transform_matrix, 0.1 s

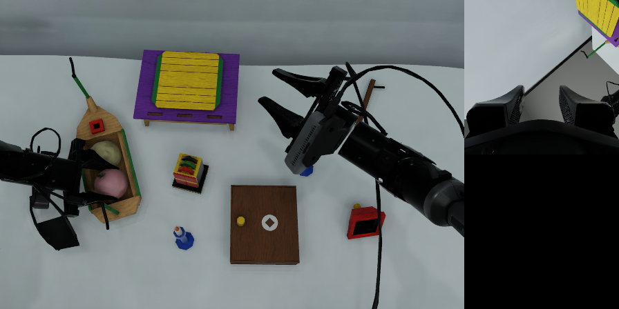R 472 -29 265, 56 83 -5, -58 35 -74, 42. L 377 267 38, 7 -70 -71, -99 -11 1, 53. Camera 163 18 791, 36 2 -93, 6 -100 0
right matrix: 0.594 -0.575 0.563 0.472 -0.443 0.350 0.825 -0.029 -0.672 -0.739 -0.047 0.265; gripper: 0.042
left matrix: 0.081 -0.994 0.068 0.377 -0.707 -0.106 -0.699 0.267 0.702 0.008 -0.712 0.038; gripper: 0.053

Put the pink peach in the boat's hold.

right matrix: 0.594 -0.576 0.562 0.472 -0.443 0.349 0.826 -0.029 -0.672 -0.739 -0.047 0.265
left matrix: 0.079 -0.994 0.073 0.379 -0.711 -0.108 -0.695 0.268 0.699 0.003 -0.715 0.039; gripper: 0.051
